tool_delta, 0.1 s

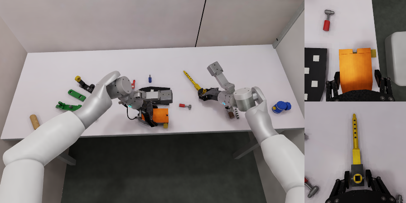R 232 845 494, -35 75 57, 86 0 52, 34. L 4 814 362, 49 87 0, -1 0 -100, 71. Camera 867, -1 88 47, 100 1 0

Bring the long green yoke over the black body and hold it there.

R498500501500499500505 L502498497500501500501
